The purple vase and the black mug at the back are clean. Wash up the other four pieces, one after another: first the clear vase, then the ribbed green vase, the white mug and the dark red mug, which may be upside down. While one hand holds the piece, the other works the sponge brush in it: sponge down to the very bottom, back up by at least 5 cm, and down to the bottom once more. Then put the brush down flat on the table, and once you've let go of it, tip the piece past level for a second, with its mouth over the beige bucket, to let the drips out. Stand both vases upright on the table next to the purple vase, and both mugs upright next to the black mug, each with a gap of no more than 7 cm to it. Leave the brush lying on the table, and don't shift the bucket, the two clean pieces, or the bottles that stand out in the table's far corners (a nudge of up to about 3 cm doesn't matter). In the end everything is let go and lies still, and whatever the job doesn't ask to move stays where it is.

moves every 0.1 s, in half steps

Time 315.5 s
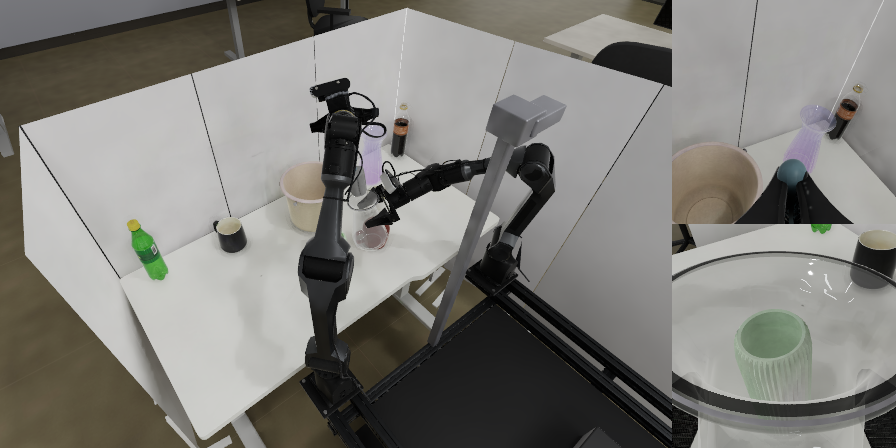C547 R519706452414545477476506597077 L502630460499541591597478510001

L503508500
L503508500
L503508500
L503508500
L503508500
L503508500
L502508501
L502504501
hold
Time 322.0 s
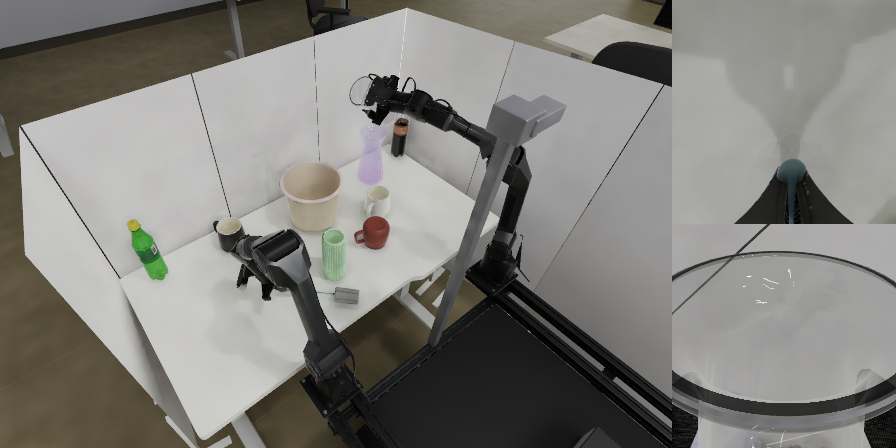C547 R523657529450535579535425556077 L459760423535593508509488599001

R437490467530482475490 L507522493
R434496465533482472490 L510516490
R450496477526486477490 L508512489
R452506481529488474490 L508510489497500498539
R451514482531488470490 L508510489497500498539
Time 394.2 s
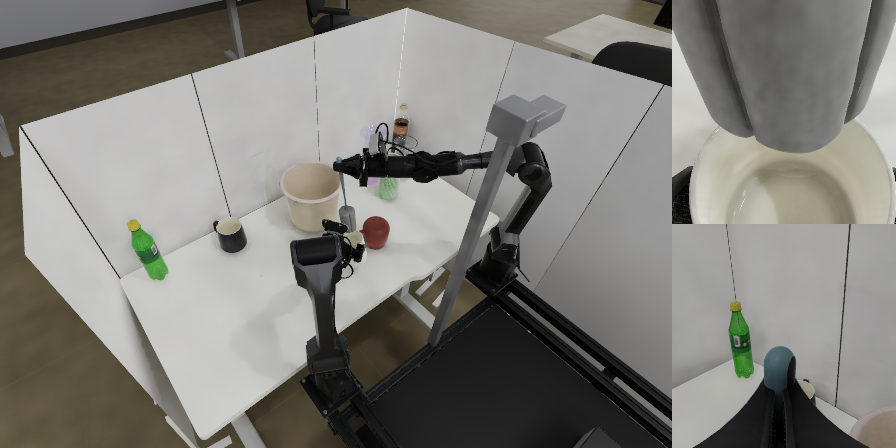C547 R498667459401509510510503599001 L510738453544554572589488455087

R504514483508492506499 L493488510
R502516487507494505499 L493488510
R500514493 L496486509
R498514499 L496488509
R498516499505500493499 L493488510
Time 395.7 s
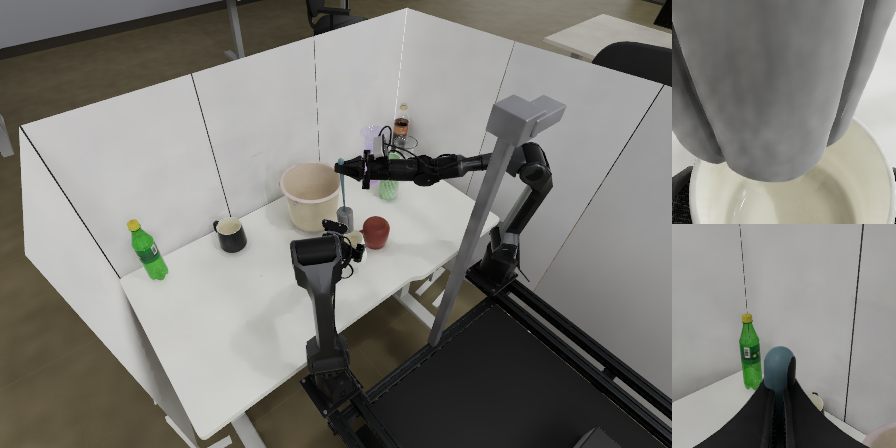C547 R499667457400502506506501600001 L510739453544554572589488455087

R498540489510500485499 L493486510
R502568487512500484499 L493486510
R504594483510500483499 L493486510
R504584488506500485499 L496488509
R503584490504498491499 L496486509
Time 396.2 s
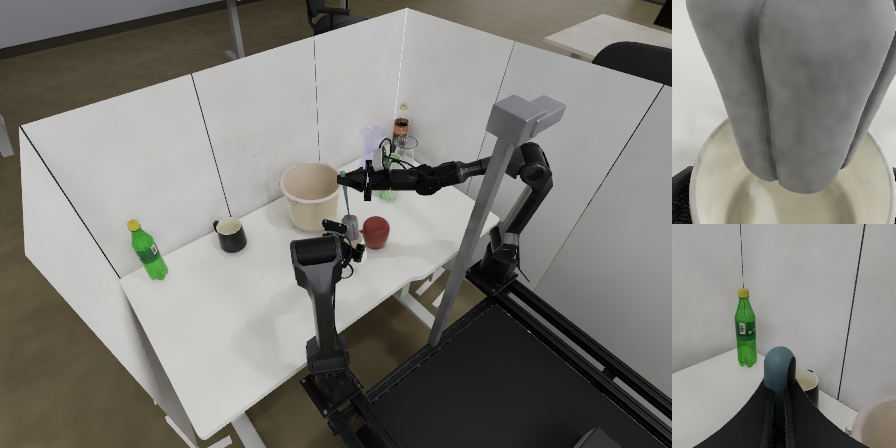C547 R501676455401507507507497600001 L510739453544554572589488455087

R503592492503498492499 L493486510
R503606492503498492499 L493486510
R505612493503498492499 L493486510
R506612495503498492499 L495488511
R506602495505498493499 L493486510
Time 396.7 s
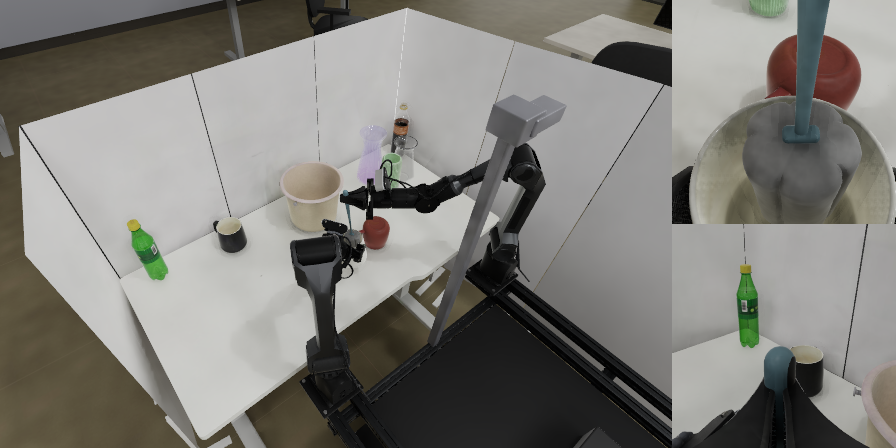C547 R503693454401508506506497600001 L510739453544554572589488455087

R505586496505498493499 L493486510
R504572498502498494499 L493488510
R500542497503498492499 L495486511
R497524500501500488499 L496484509
R492484501502500487499 L496482509506498499490
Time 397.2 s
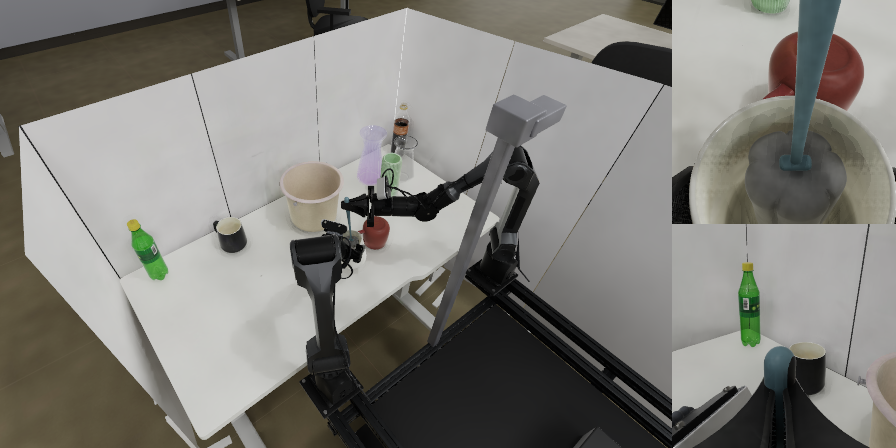C547 R504697453400505506506496600001 L509739453544554572589488455087

R487448501502500487499 L496482509506498499490
R483418500503500490499 L496482509506498499490
R483404500501498491499 L495482511506498499490
R485430497501498491499 L496482509506498499490
R489458495503498490499 L496484509
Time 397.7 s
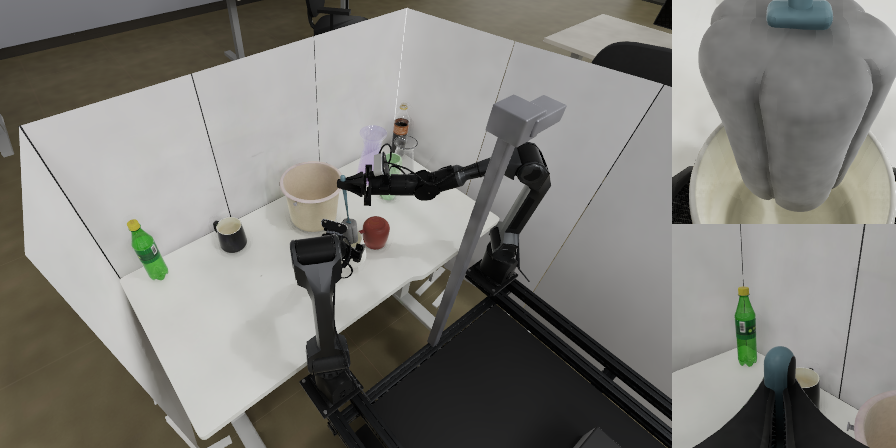C547 R501678455400506507507497600001 L509739453544554572589488455087

R493504495503498490499 L497486508
R497534493503498490499 L497486508
R503566492503498492499 L497486508
R506592492503498492499 L495486507
R505596493503498492499 L495486507
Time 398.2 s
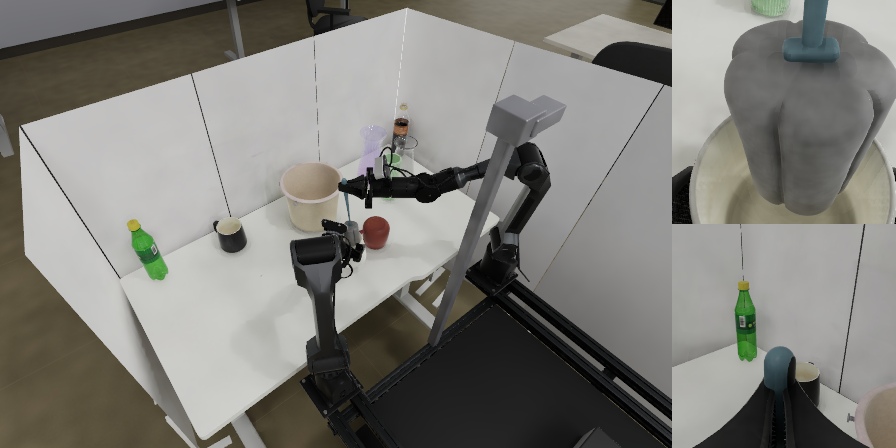C547 R502683455401507507507497600001 L509739453544554572589488455087

R505602493503498492499 L495488507
R505604493503498492499 L497488508
R505598496503498492499 L498488506
R505584496503498492499 L497490505
R505572496505498493499 L497490505
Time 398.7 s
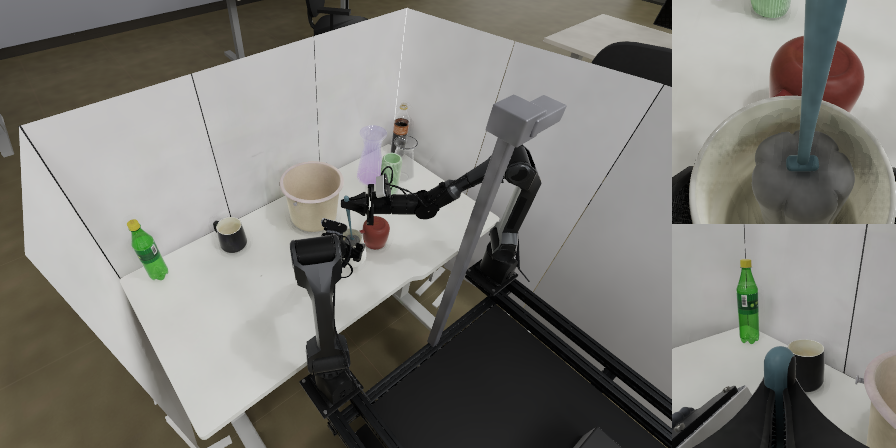C547 R504697454400506507506497600001 L509738454544553572589488455087

R500536497503498492499 L497490505
R496512499502498487499 L497490505
R487470501502498484499 L497488505
R482426502502500487499 L498488506
R480394500503498490499 L499490504
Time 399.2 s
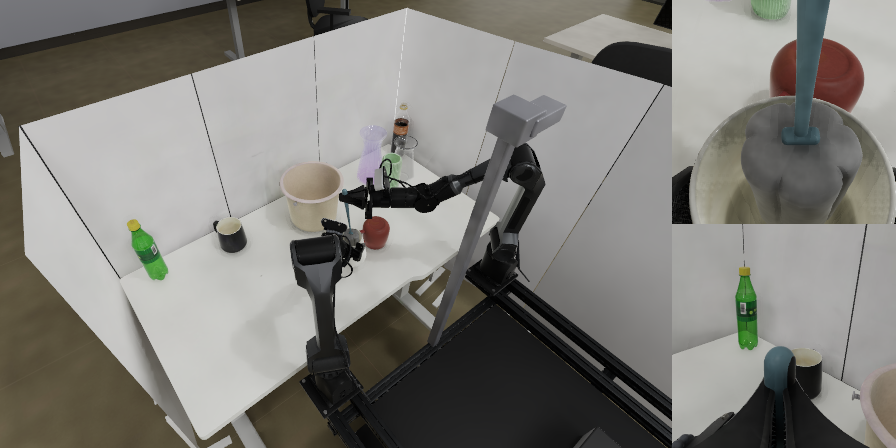C547 R502688454400507507507496600001 L509738454544553573589488455087

R481384499503498492499 L498492503
R484412498501498491499 L498494503
R487438498503500490499 L498494503
R490478497503500490499 L498494503
R493502495503498490499 L498494503
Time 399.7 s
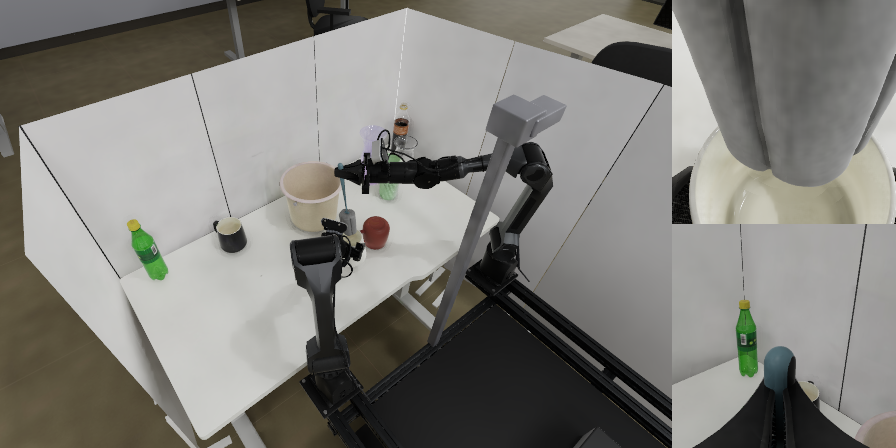C547 R499669455400507507507497600001 L509738454544553573589489455087

R496514495504498491499 L498494503
R496514495504498491499 L498494503
R497512498505500493499 L498496503
R497510498505500493499 L498496503
R497510498505498493499 L497498500
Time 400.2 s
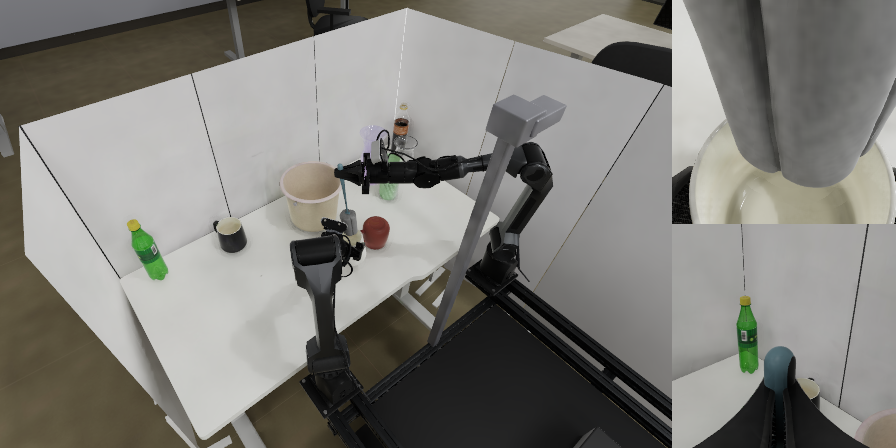C547 R499670455401508507507497600001 L509737454544553573589489455087

R495510497505498493499 L497498500
R497510498503500495499
R496510499505500493499
R496510499505500493499
R497512498502500494499
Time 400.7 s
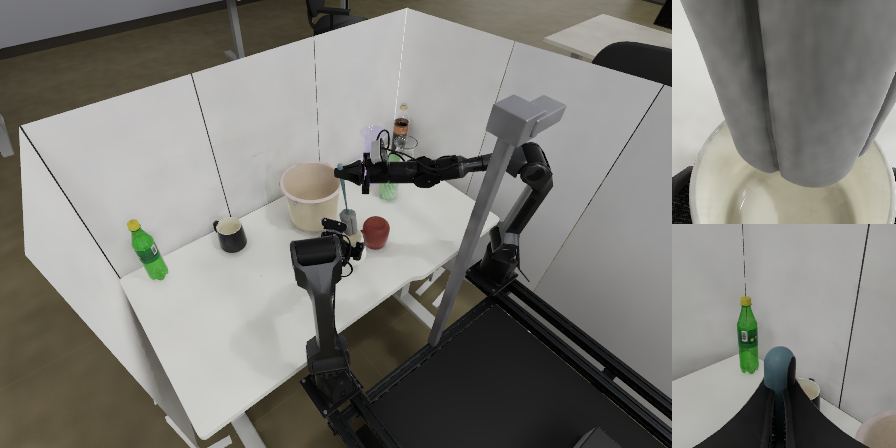C547 R499669455401508507506497600001 L509737454544552573589489455087

R497512498505500493499
R497512498505500493499
R497512498505498493499
R496512495502498494499
R497512498502498494499
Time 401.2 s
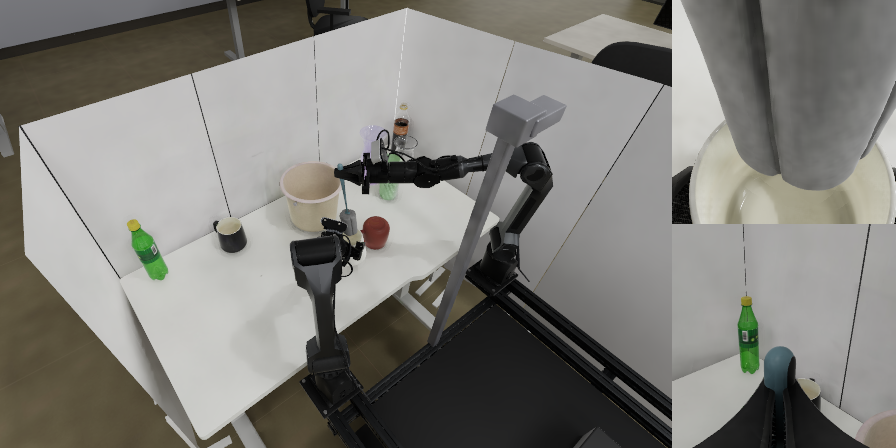C547 R499670455401508506506497600001 L509737454544552573589489455087

R497512498503500495499
R496512499505500493499
R496512499505500493499
R497512498502500494499
R497512498502500494499
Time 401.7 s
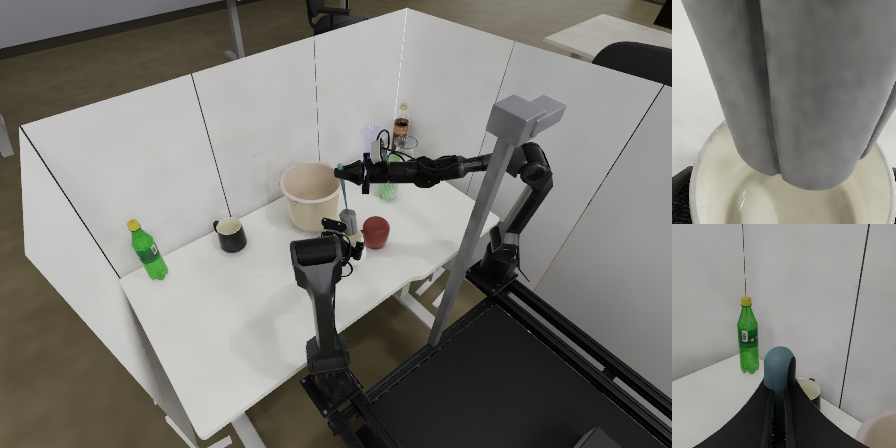C547 R499669455401508507506497600001 L509737454544552573589489455087

R499520494504500488499 L488502496502498504490
R503528492503500482499 L475504494503498510490
R510550485502500470499 L450502487508498520490
R516566482501500461499 L431500480512496531490
R513558485500500466499 L445502481509498526490
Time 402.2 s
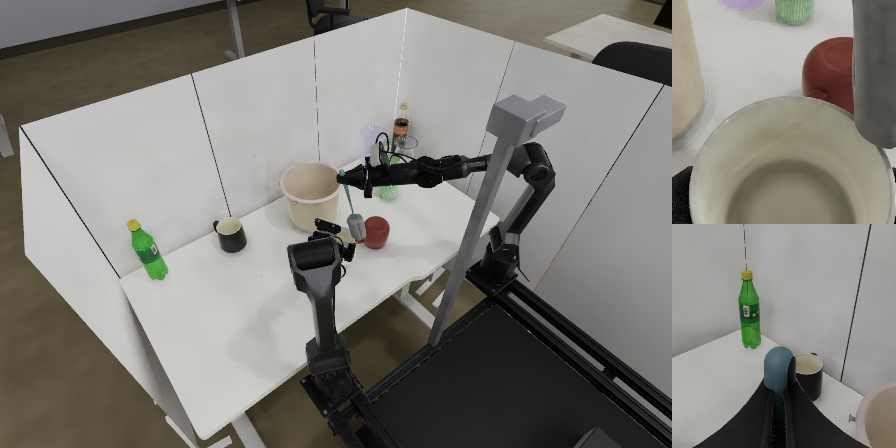C547 R501673453402517507506497600001 L502736453538552577590498457087

R516572487501500461499 L442490485511496530490
R519584487500500456499 L434476490514494532490
R515568489500500463499 L447482489511496530490
R514576490498500462499 L447478494512494528490
R513582492496502460499 L448470497514492529490
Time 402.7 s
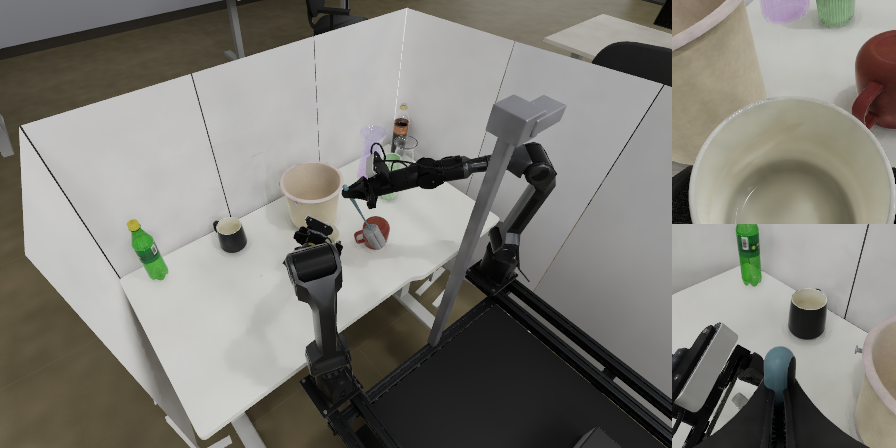C547 R505686451409541507507498600001 L489729452524548584590522462087

R513582492497500463499 L452470498512494528490
R510596493497500463499 L454464502511492525490
R510604493498500464499 L458460504511492525490
R510616493498498462499 L456452510515492528490
R512600494499498467499 L466462510512496521490
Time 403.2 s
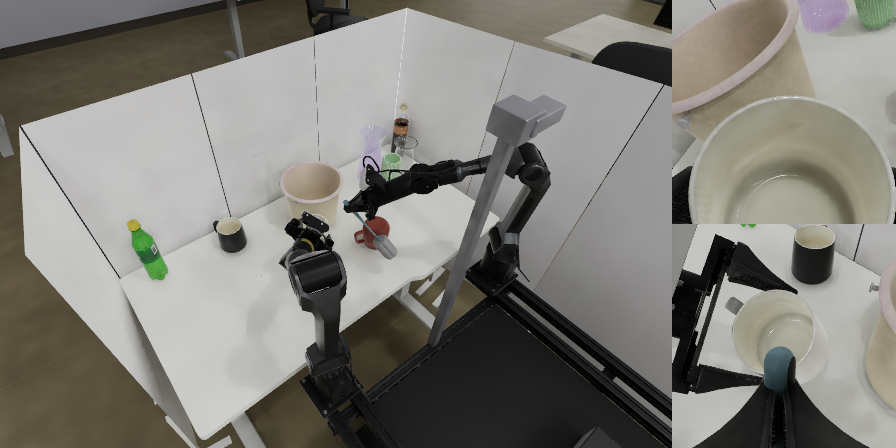C547 R506700450418557505507501600001 L481721453513542590586541469087

R513602495499498470499 L467456516512496521490
R515606496499500470499 L469448520514494522490
R515618496499500467499 L465436524519494526490
R512596497500498473499 L472448519515496520490
R510594497500498473499 L474448523515496520490
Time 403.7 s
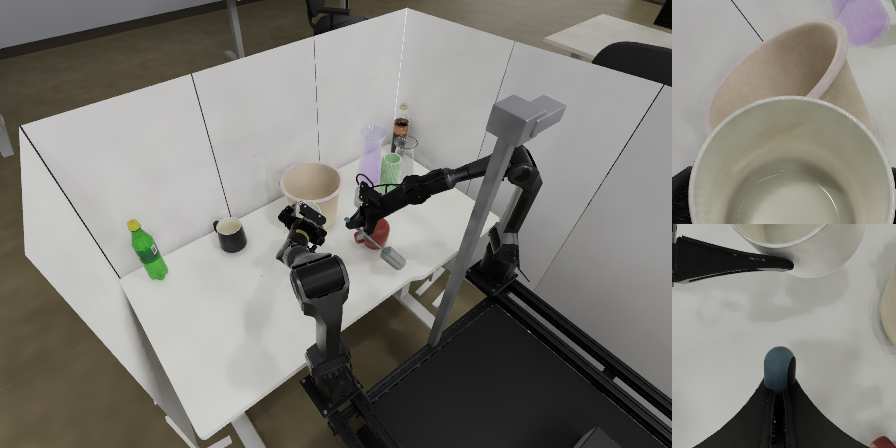C547 R508715449427568504508503600001 L476711457506533594580555476087

R507598500499498470499 L476442527515498523490
R508612503498500464499 L473432535517498527490
R509592501499500470499 L479446527514498522490
R503586507500500466499 L482446536514500522490
R495586511500502463499 L484446547516500526490
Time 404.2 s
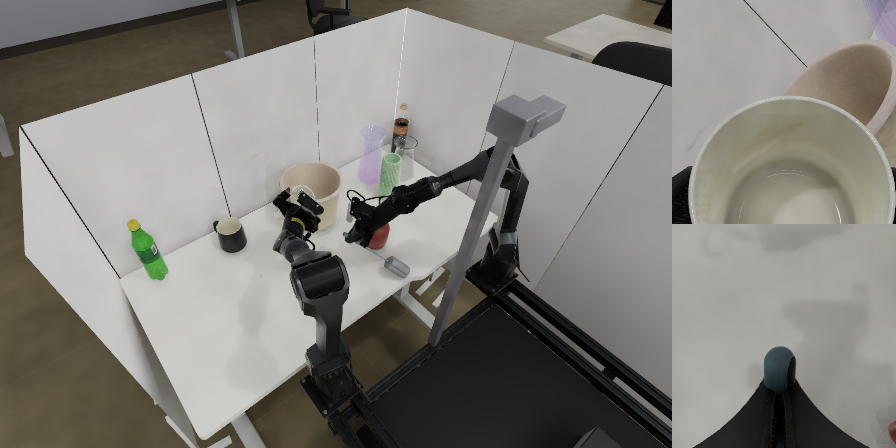C547 R507730449439579503509504600001 L471699463500523597571568484087

R493586513501502461499 L486446551516502526490
R492592514499502453499 L491452557516504526490
R487594518498502447499 L495458563515506528490
R488596521497504442499 L500464566515508528490
R493594520499502440499 L504466564515508528490
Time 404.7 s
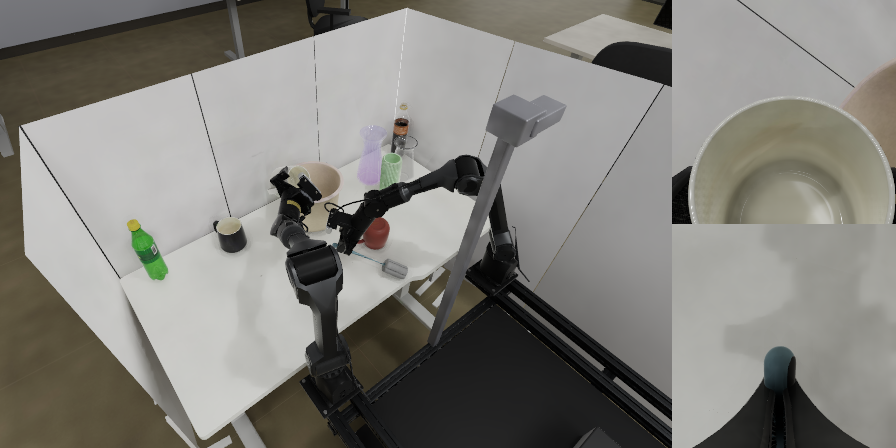C547 R501745451462593502513503599001 L468690474499513599558581490087

R502592518499502440499 L507472556514508525490
R510592517497502439499 L509476553513508524490
R518582513498500452499 L508480550514508522490
R523570509500500466499 L510482549512508521490
R523550506501498478499 L512484545512508521490
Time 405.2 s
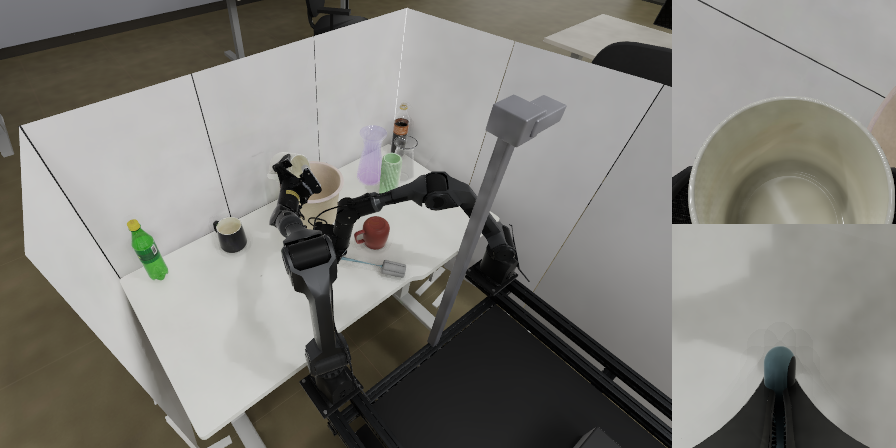C547 R499759453488599501515501599001 L467688484502505600545589494087

R521534505500498486499 L513484544513506519490
R519524504501498488539 L514484542513506519490
R518522506501498488539 L513484541513506519490
R520522507501498488527 L514484539512506521490
R518520506501498488507 L514486539512506521490
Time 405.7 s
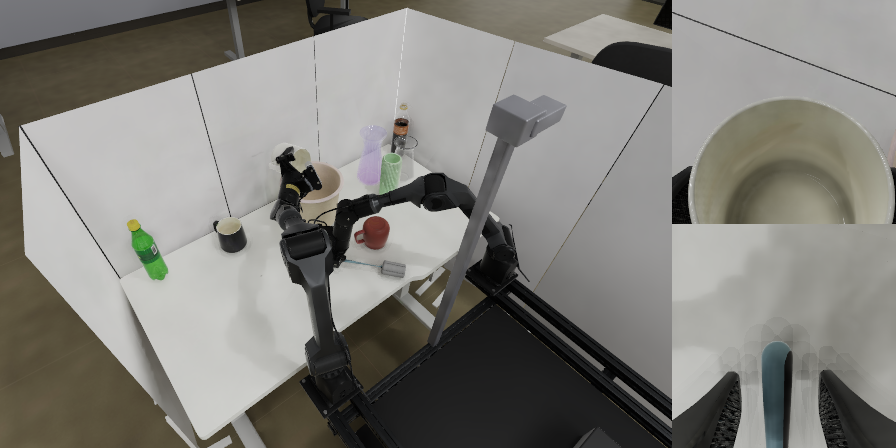C547 R499760453489599500515501599039 L468687491505500600535594498087

R520506507503498490500 L514486539514508522490
R521492505503498490500 L514488539514508522490
R524464505503498490500 L517488539515506523490
R527440504501498491500 L518488537515506523490
R524442505501498491500 L518488530513506519490
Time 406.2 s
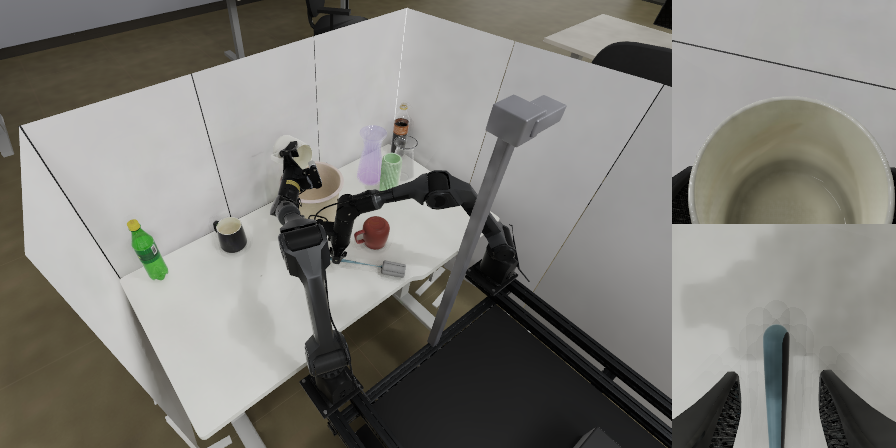C547 R500753453488599501515501599039 L469687500509493599520598505087

R521454505501498491500 L518488537517506524490
R521466505501498488500 L517488542521506530490
R522482503501498488500 L516488533519504526490
R520492502501498491500 L518490530519504526490
R518500503501498491500 L516488529519504526490
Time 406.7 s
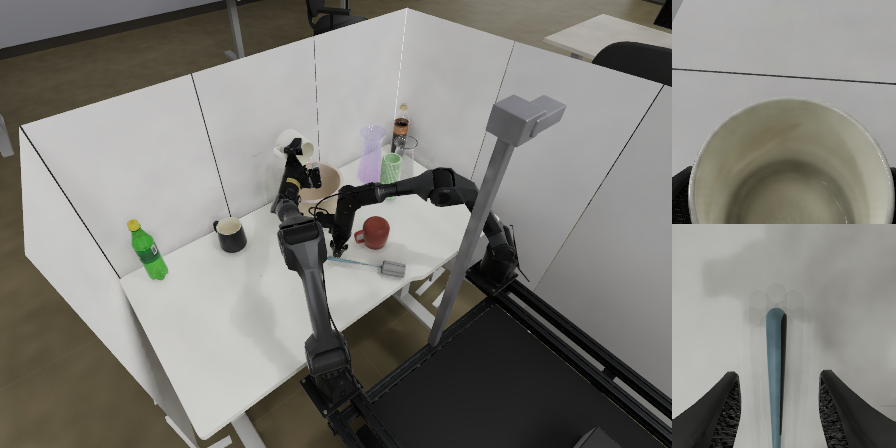C547 R500747453489599500515501599039 L470688506513486598505599513087

R517506504501498491500 L517486527519504526490
R519508504503498490500 L517486522515504520490
R519508504503498490500 L517486517515504520490
R519508504501498491500 L517488517517504522490
R518508506500500490500 L519488518519504526490
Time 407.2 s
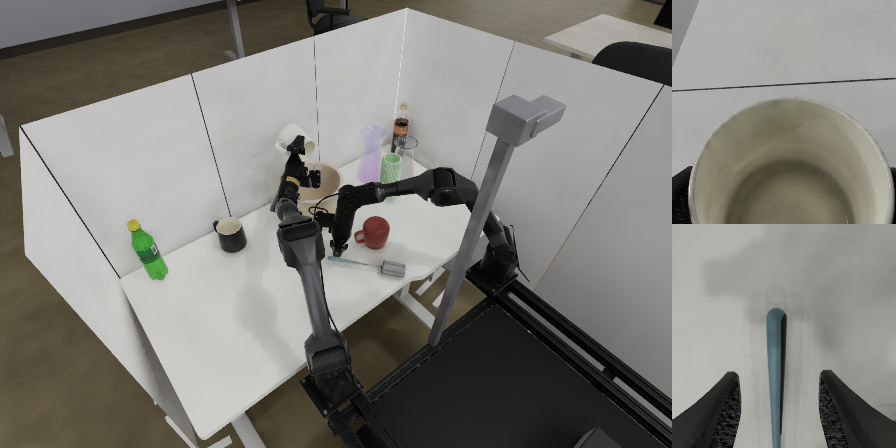C547 R500746453489599500515501599039 L470688510516480597494598521087

R519508504501500488500 L518490516517502524490
R519510504503498490500 L518488513515502520490
R518510503503498490500 L516488512514502518490
R517510504501498491500 L514486508511504513490
R518510506501498488500 L515486503509504509490
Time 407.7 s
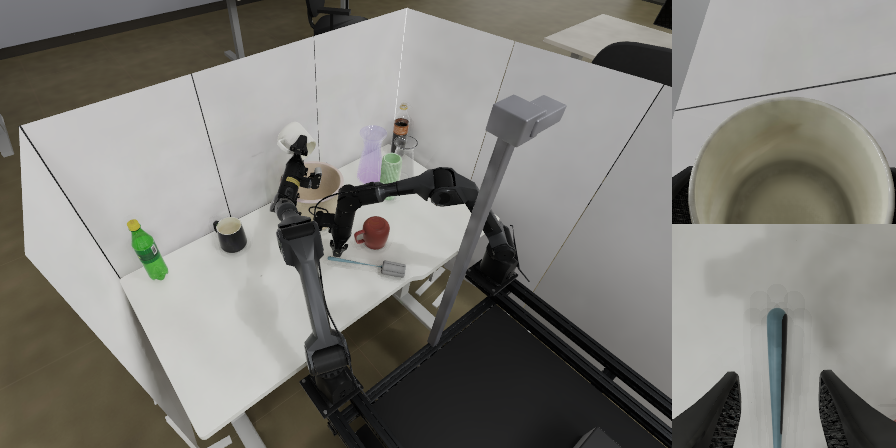C547 R500746453489599500515501599039 L471689513519475595483594529087

R518510506501498488500 L514486500505502506490
R519510504503498490500 L514486500504502505490
R517510504501498491500 L513488502504502505490
R517510504501498491500 L513488502504502505490
R519512504501500488500 L513488502504502505490
R520512502501498488500 L513488502504502505490
R520512502501498488500 L513488502
R519510504503498490500 L513488502
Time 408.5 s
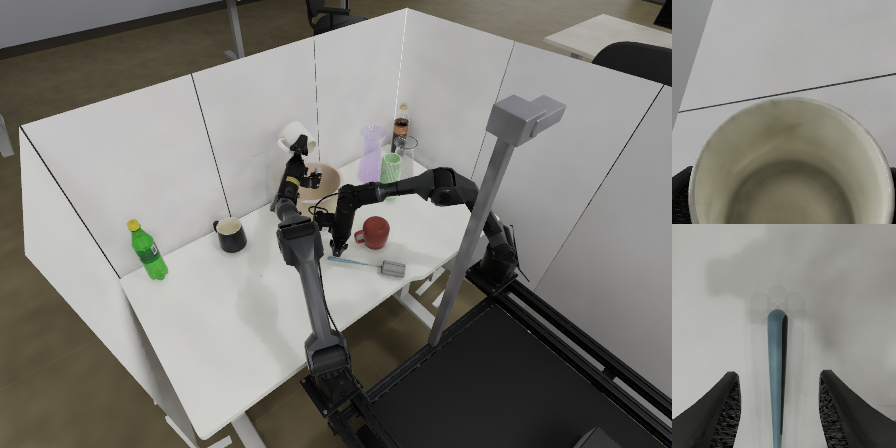C547 R500746453488599500515501599039 L471688513520474595482594530087

R519512504503498490500 L512490501
R519512504501498488500 L510494500
R521512505501500488500 L506496499
R521512505501500488500
R519512504503498490500
R519512504503498490500
R519512504501498488500
R521512505501500488500
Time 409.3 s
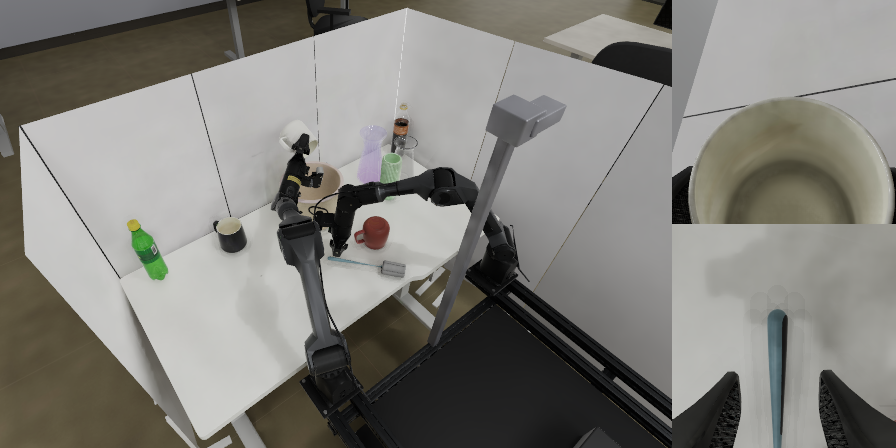C547 R500746453488599500515501599039 L472687513520473594481593530087

R521512505501500488500
R519510504503498490500
R519512504503498490500
R519512504501498488500
R521512505501500488500
R521512505501500488500
R519510504503498490500 L497496498499500494490
R519510504503498490500 L492496494495498489490
R519512504501498488500 L482494487492496477490
R519512504501500488500 L473496483487494464490
R519510504501498488500 L461502479482490453490
